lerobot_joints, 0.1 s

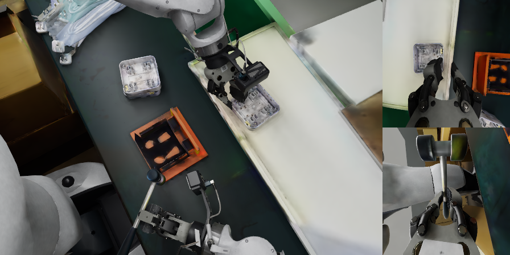R joints -23 -42 -14 -84 52 -34 75, 193 -89 131, -64 74 -22, 14 -16 -98, 10. L joints 12 -64 5 -58 33 -44 -13, 510 45 110, 8 -67 -74, -99 -12 0, 18. Camera 278 -148 767, 15 27 -95, 87 -49 0
{"right_j1.pos": -22.7, "right_j2.pos": -42.3, "right_j3.pos": -14.2, "right_j4.pos": -83.9, "right_j5.pos": 52.0, "right_j6.pos": -33.6, "right_j7.pos": 74.7, "right_grip.pos": 8, "left_j1.pos": 11.8, "left_j2.pos": -63.9, "left_j3.pos": 5.4, "left_j4.pos": -58.2, "left_j5.pos": 33.4, "left_j6.pos": -44.1, "left_j7.pos": -13.5, "left_grip.pos": 15}

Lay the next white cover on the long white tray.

{"right_j1.pos": -22.7, "right_j2.pos": -42.3, "right_j3.pos": -14.2, "right_j4.pos": -83.9, "right_j5.pos": 52.0, "right_j6.pos": -33.6, "right_j7.pos": 74.7, "right_grip.pos": 0, "left_j1.pos": 11.8, "left_j2.pos": -63.7, "left_j3.pos": 5.4, "left_j4.pos": -58.2, "left_j5.pos": 33.3, "left_j6.pos": -44.2, "left_j7.pos": -13.6, "left_grip.pos": 15}
